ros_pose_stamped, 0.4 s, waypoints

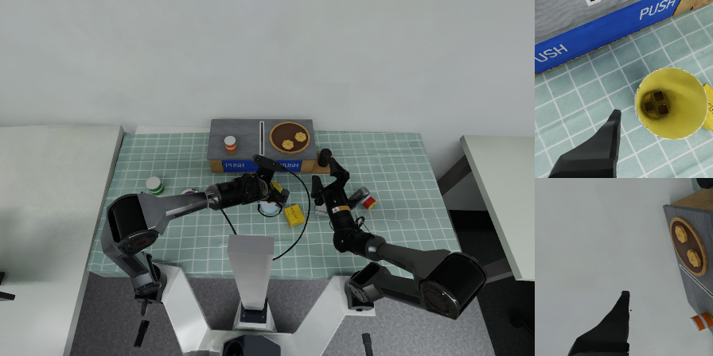R 296 -190 217, 97 22 -8, -16 38 -91, 78. L 261 -24 150, 46 -18 -87, -39 -92 -1, 95. Camera -162 -24 914, 52 0 -85, 3 -100 2
right_pose: {position: {x: 0.2959, y: -0.1899, z: 0.2172}, orientation: {x: -0.464, y: 0.568, z: -0.306, w: 0.607}}
right_gripper: {position: 0.0779}
left_pose: {position: {x: 0.2606, y: -0.0240, z: 0.1496}, orientation: {x: 0.947, y: -0.196, z: 0.250, w: 0.046}}
left_gripper: {position: 0.0955}

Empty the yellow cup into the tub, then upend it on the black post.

right_pose: {position: {x: 0.2959, y: -0.1899, z: 0.2172}, orientation: {x: -0.466, y: 0.567, z: -0.304, w: 0.607}}
right_gripper: {position: 0.0767}
left_pose: {position: {x: 0.2647, y: -0.0279, z: 0.1436}, orientation: {x: 0.948, y: -0.194, z: 0.249, w: 0.050}}
left_gripper: {position: 0.0953}
